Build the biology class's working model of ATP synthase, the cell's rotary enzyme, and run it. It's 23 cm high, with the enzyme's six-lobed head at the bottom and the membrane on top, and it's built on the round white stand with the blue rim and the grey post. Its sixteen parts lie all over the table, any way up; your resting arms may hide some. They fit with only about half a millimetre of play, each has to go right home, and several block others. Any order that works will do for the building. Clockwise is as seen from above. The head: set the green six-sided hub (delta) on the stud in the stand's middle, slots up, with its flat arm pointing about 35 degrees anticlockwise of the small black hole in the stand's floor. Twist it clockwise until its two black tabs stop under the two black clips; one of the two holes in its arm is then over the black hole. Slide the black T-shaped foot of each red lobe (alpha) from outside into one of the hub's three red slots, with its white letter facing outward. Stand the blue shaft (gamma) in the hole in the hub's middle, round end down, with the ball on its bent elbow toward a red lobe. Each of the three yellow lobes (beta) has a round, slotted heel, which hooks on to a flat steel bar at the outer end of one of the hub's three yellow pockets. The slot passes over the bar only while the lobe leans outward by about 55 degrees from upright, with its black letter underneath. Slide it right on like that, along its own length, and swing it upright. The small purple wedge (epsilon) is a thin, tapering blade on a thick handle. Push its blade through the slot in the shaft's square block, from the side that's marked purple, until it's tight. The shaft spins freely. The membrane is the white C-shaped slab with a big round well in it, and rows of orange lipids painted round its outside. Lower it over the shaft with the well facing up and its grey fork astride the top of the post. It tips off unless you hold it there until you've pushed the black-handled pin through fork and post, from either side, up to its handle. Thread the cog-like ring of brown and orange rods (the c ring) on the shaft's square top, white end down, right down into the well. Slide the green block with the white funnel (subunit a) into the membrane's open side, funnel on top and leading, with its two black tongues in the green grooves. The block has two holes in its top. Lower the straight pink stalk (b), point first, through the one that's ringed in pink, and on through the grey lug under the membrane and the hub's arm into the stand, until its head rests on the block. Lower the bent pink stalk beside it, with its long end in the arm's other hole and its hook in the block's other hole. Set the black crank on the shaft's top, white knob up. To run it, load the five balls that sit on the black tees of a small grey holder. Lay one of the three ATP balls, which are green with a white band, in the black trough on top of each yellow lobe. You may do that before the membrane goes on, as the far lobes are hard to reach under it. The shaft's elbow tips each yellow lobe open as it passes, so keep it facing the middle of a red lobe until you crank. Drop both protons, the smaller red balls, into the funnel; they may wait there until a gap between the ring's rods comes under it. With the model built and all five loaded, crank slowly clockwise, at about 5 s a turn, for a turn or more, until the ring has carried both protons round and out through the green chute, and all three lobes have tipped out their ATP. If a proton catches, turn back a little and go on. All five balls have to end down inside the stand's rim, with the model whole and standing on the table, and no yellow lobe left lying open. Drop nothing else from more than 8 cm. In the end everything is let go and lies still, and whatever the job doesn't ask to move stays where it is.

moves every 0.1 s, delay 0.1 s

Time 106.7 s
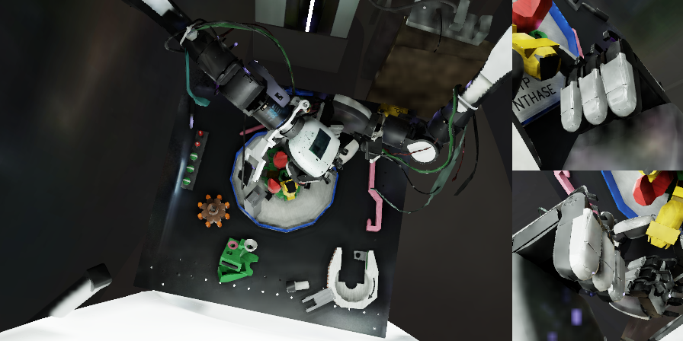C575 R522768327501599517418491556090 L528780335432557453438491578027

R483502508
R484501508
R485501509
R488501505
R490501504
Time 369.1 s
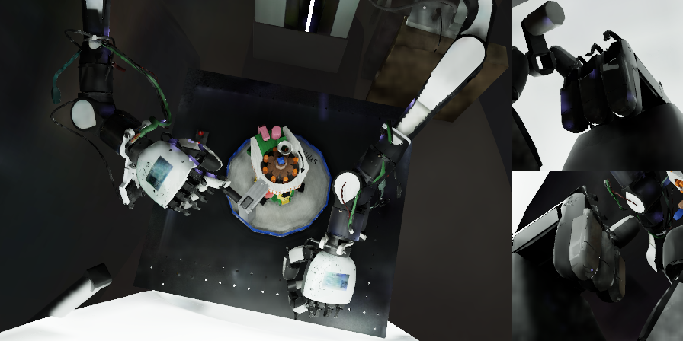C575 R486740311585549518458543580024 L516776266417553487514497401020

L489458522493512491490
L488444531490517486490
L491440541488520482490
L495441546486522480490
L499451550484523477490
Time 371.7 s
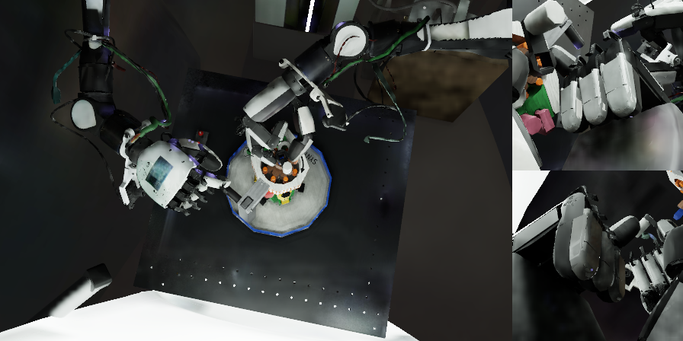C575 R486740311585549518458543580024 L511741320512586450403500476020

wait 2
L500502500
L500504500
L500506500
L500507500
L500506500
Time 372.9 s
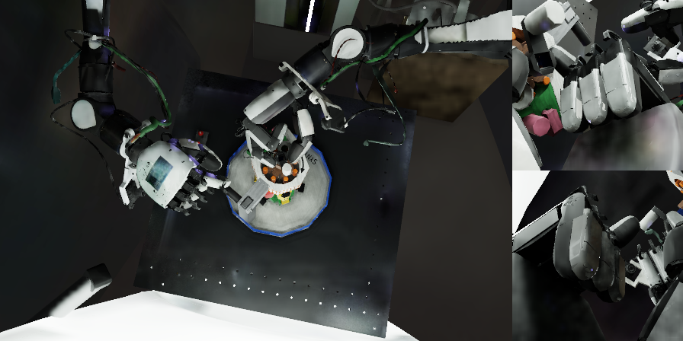C575 R486740311585549518458543580024 L511745321512585450403500476020

L500507500
L500507500
L500504500
L500502500
hold
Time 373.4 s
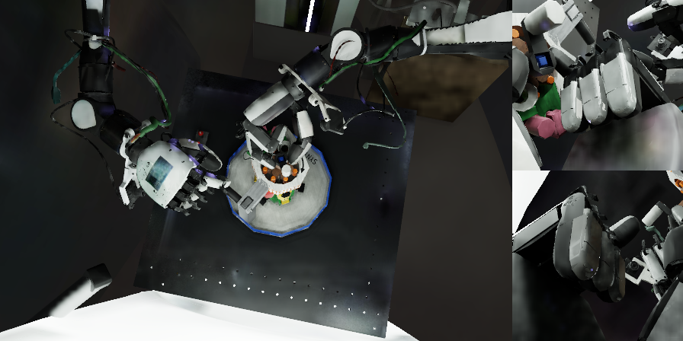C575 R486740311585549518458543580024 L511747321512585449403500476020

hold
L500501500501500500516
L499500501500501500516
L500500501501500500513
L500500500500500500508
L500499500500500500506
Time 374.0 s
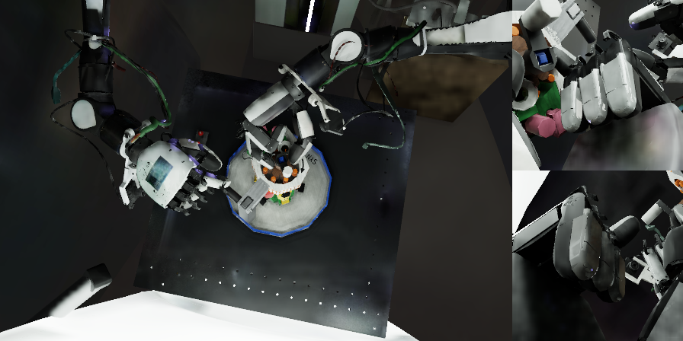C575 R486740311585549518458543580024 L511747321512586450403500476025

L500499499499500500505
L500499500500500500505
hold
R496510507498496506500 L499494501
R492521513497491513500 L499488501
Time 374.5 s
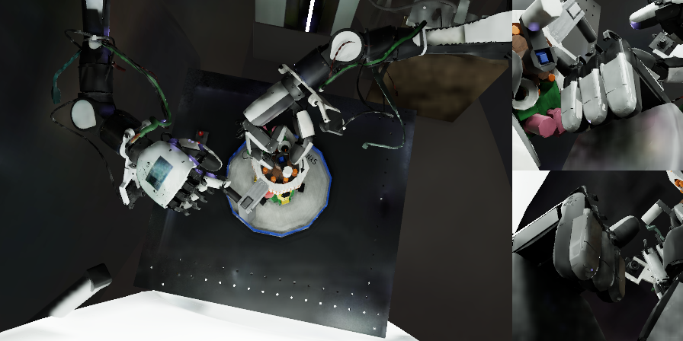C575 R486740311585550519457543579024 L511747321513586450403501476027

R486537523494485523500 L500476499499500501540
R482547530492480530500 L502467498499499502540
R481551535492478533500 L517466484502492503540
R480552535492478534500 L534468468506485503540
R481551536492477533500 L547484458512482500535
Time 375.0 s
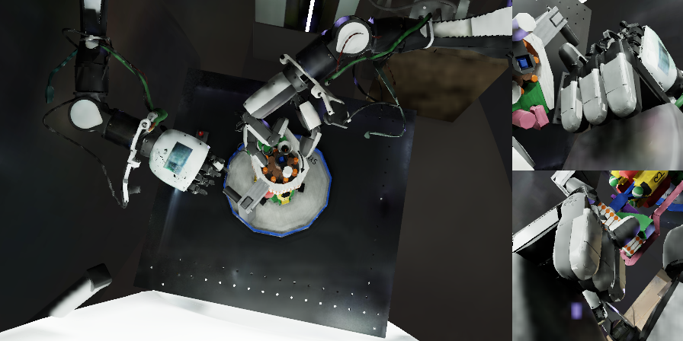C575 R477763325540586531418518554024 L514735318514588454404500471068

R482550537493477532500 L553497456516480498525
R486539530495482525500 L555513462525481498515
R489530523496487519500 L555522467531483499510
R494515511497494510500 L546523474534486503507
R498505505499499503500 L539521479534489506505
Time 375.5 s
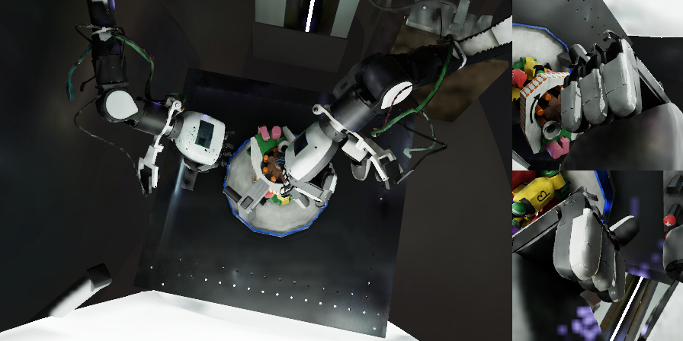C575 R471780337497596528405489530024 L534740304524597493413519455088

L526516485531493510505
L515512487528495513500
L506509486524496516500
L502508484521496517500
L500514482517495513500
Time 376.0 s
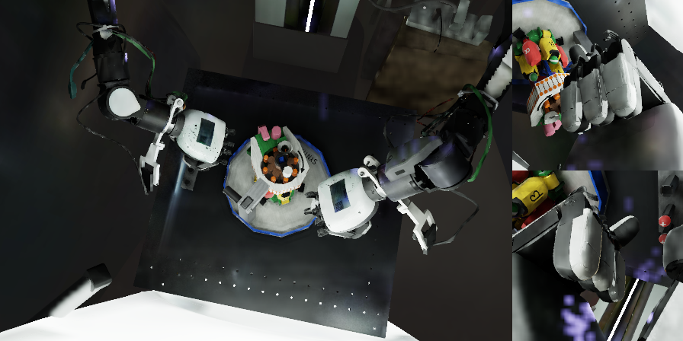C575 R471780337496596527405488530024 L543746298503591540411521460089

L498520480514494510500
L496524485510495505500
L496526490508496501500
L497517496504498499500
L496507500
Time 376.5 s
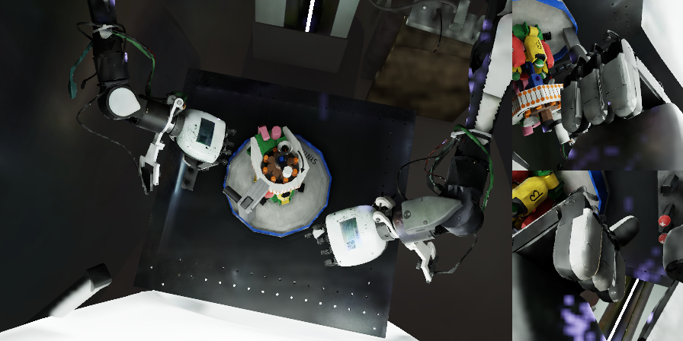C575 R471780337496596527405488530024 L543755292489582556411517457089

L498501500
hold
hold
hold
hold
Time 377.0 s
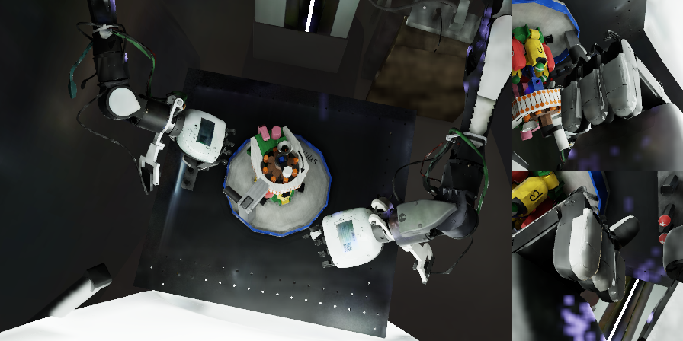C575 R471780337496596527405488530025 L542756292489582557412518457089

hold
R500506502
R500511503
R499511504
R499509504
R500508502
R500509503
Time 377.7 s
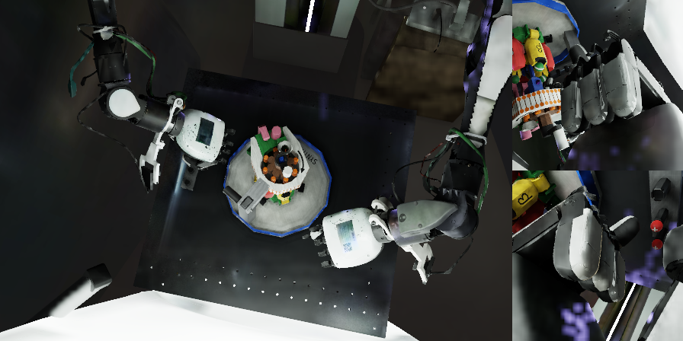C575 R470784339496596527405488530025 L542756292489582557412518457089

R501507502
R501507502500499500500
R501507502
R500505501
R500504500
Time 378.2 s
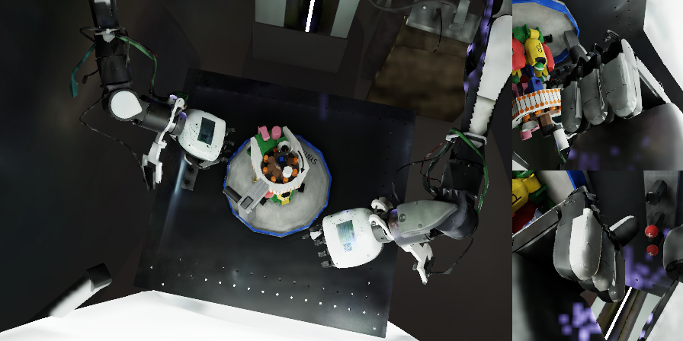C575 R471787340496596527405488529025 L542756292489582557412518457089

R500503500
R500502500501500500485
R500501500501500500485
R500500499500500500489
hold
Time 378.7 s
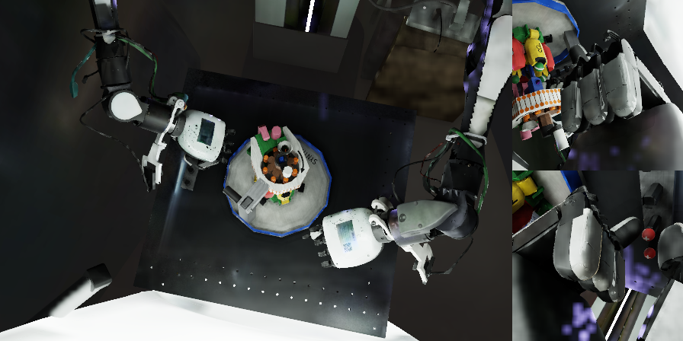C575 R470788340496596527405488529016 L542756292489582557412518457089

hold
hold
hold
R500500500500500500488
R500500500500500500488
R500500500500500500495
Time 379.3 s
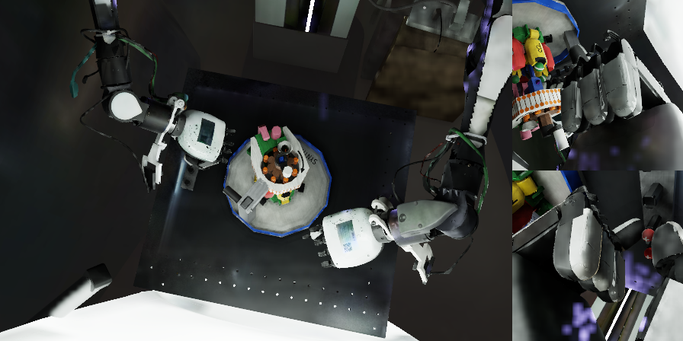C575 R470788340496596527405488529009 L542756292489582557412518457089

R500500500500500500495
R500500500500500500495
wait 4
R500488500
R500475500
R500479499
R499489498
R498499501
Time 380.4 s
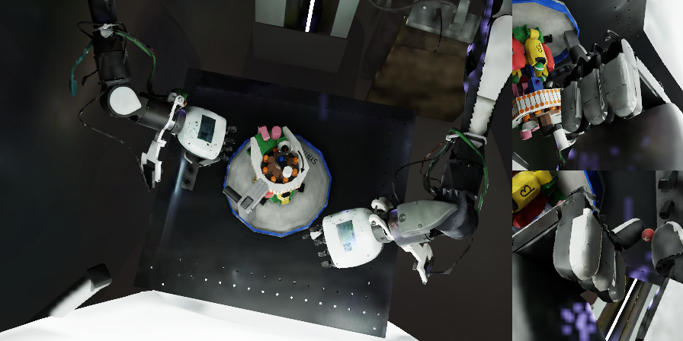C575 R471782339496596527405488529009 L542756292489582557412518457089

hold
hold
hold
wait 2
R502490497497499499495
R504481493493498498495
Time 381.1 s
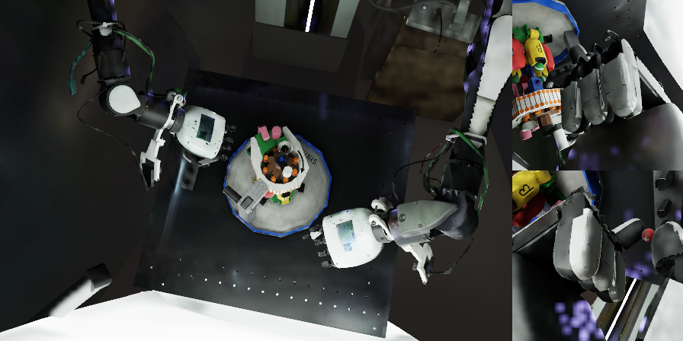C575 R471782340495596527405488528009 L542756292489582557412518457089

R506466486485495497495
R506456481478493497495
R510447479474491496495
R512444480473491496495
R524450484476489496495
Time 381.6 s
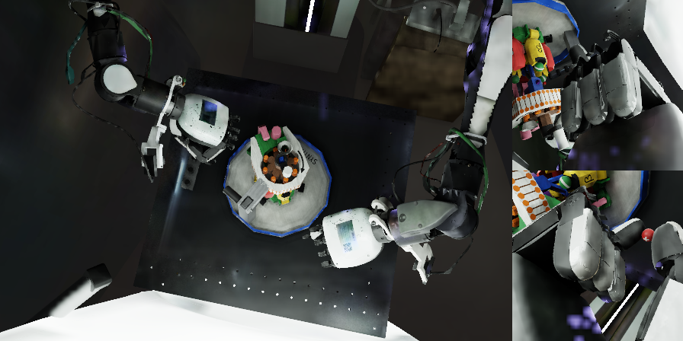C575 R475764332499600496402500519009 L542756292489582557412518457089

R534457487480488496495
R543459490481485497495
R550459492481484498495
R557463496482482499495
R562470500483480500495
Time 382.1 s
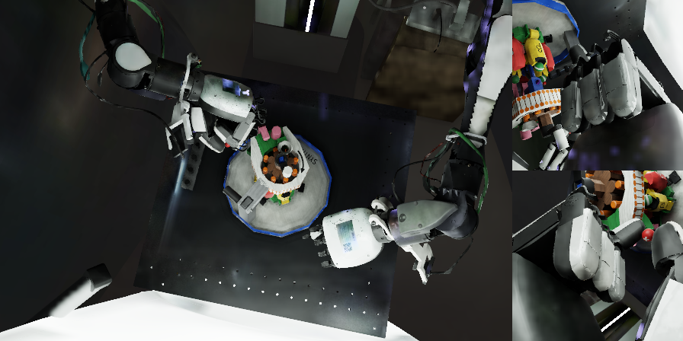C575 R491744326508592462400507497009 L542756292489582557412518457089

R562487504488479502495
R560502507492480504495
R541512506497487505495
R524517504501492504495
R510511502501497502495
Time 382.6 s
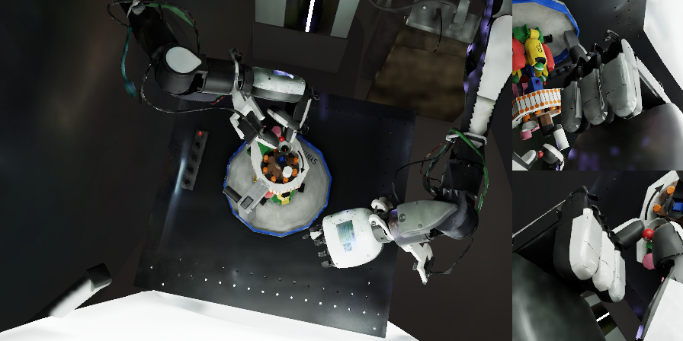C575 R514741327516586452405501470009 L542756292489582557412518457089

R503505499
hold
hold
hold
R500503499
R500506499
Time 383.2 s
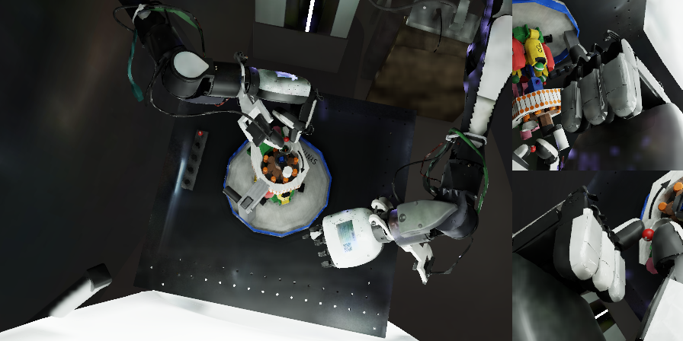C575 R515743327516587453405500468008 L542756292489582557412518457089

R500505499
R500506499
R500507499
R500506499
R500506499
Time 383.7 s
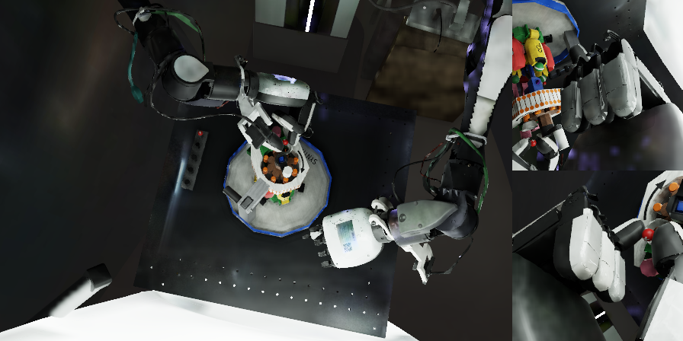C575 R515746326515586452405499468008 L542756292489582557412518457089

R500506499
R500506500
R500503500
hold
hold
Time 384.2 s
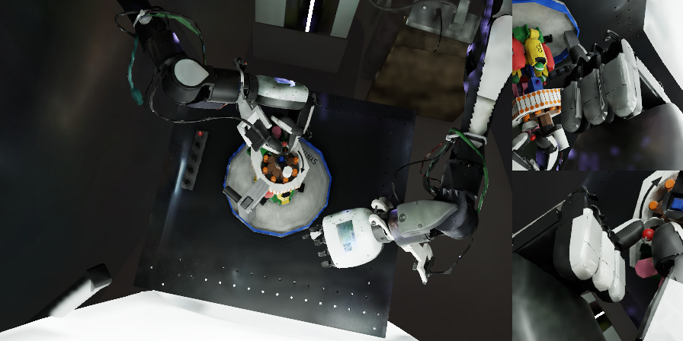C575 R515748326515587452405499468008 L542756292489582557412518457089

hold
R501500500500500500514
R500500500500500500514
R500500500500500500510
R500500500500500500506
R500500500500500500505
R500500500500500500505
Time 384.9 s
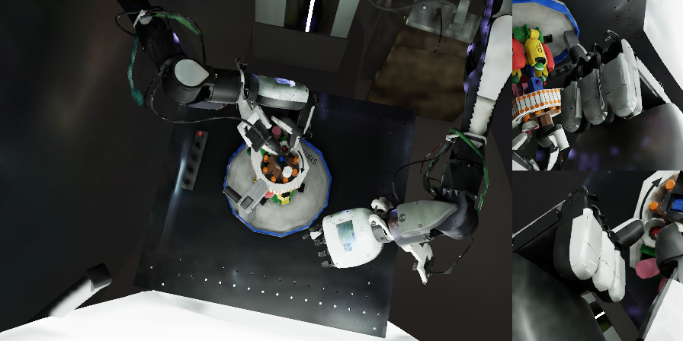C575 R515748326515587452405499469013 L542756292489582557412518457089

hold
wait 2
R499496502
R499492504
R497485507
R495480510
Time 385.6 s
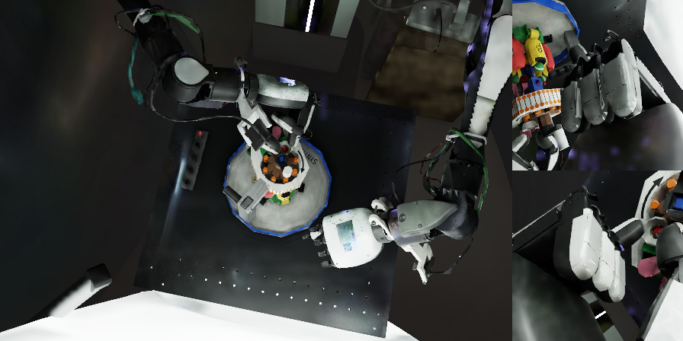C575 R515746327515587453405499469013 L542756292489582557412518457089

R479473509501506497511
R464469507502512493511
R450492508508517495509
R442517512515520498507
R444534517519518501505
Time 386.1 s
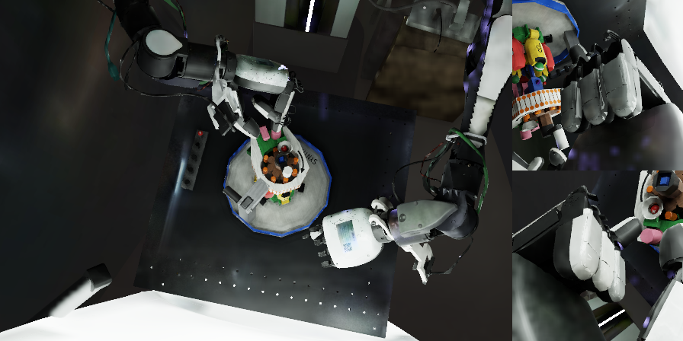C575 R503738331514590458402508483019 L542756292489582557412518457089

R450536519519517501505
R456535518519516502505
R458534516520516502505
R465542513523515504500
R468552510526515505500
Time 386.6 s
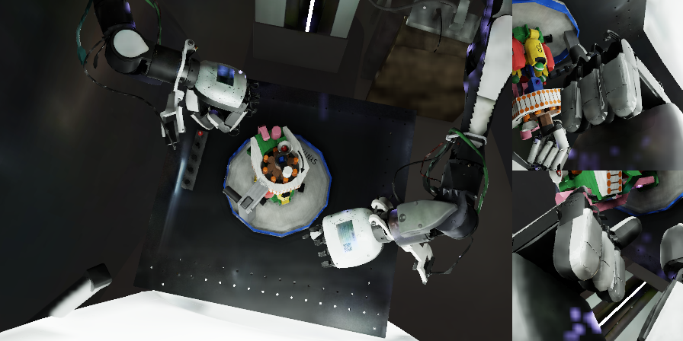C575 R484755340505599489401506512020 L542756292489582557412518457089

R474556506525512507500
R482555503523509507500
R490543502516505506500
R495533503511503504500
R500517503506501502500
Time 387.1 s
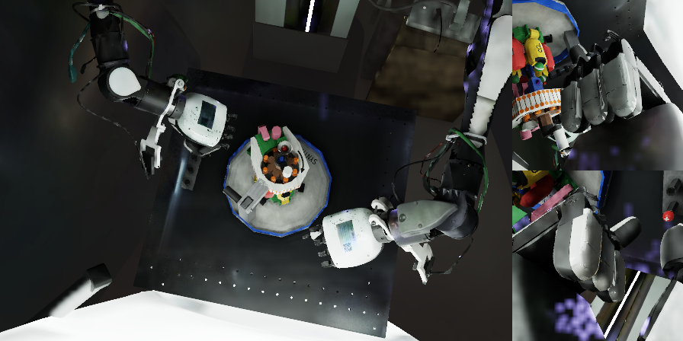C575 R472777343496597523405489529020 L542756292489582557412518457089

R502507501
hold
hold
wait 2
R499506502
R499512504
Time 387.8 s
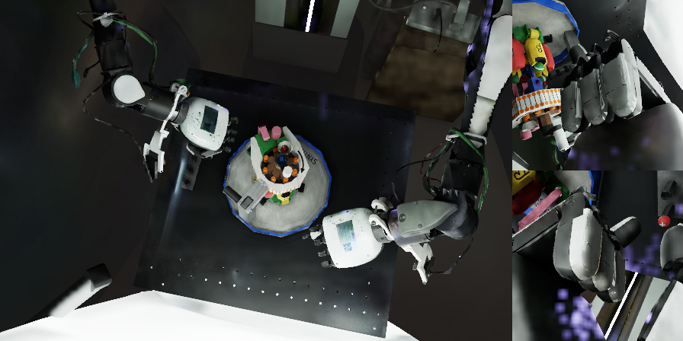C575 R472780343495596527405487529020 L542756292489582557412518457089

R499511505
R500510504
R500508503
R501509503500501499500
R500507503
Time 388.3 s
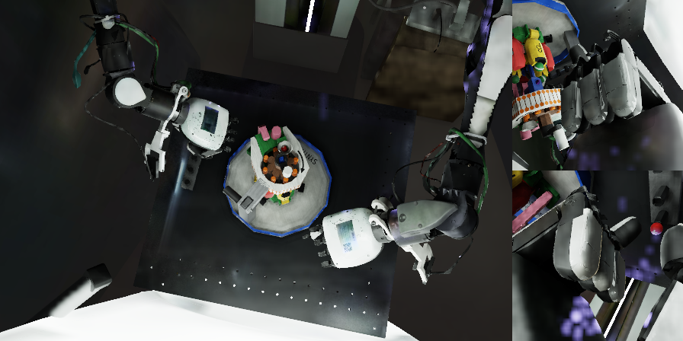C575 R472785345495596527405487529020 L542756292489582557412518457089

R500507503
R500507503
R500505502
R500504502
R500503501
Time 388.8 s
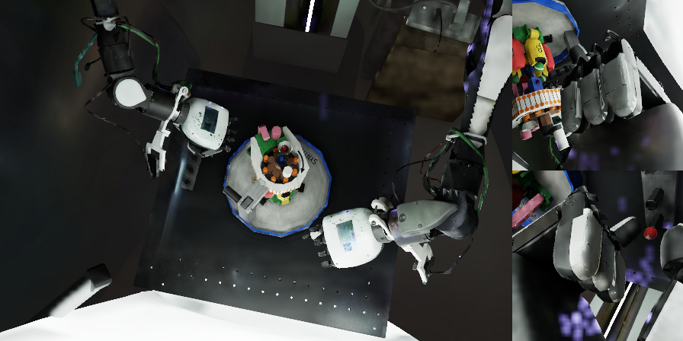C575 R472787346496596527405488529020 L542756292489582557412518457089

R500502501501500500489
R500501501501500500489
R500500500500500500493
hold
hold
